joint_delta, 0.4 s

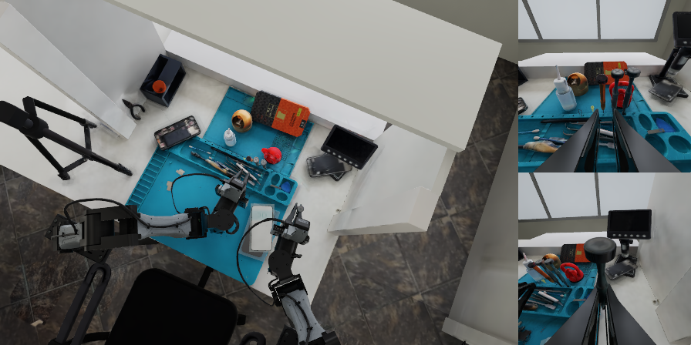R joints 46 98 31 55 39 10, 361 -178 146, 98 12 -17, 11 -99 -5, 10. L joints -59 134 74 43 -56 -16, 395 9 90, 99 -3 -16, -3 -100 2, 20. Camera 236 -111 1098, 18 8 -98, 42 -91 0

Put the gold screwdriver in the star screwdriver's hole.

R481479460508467480490 L514538528493505496499
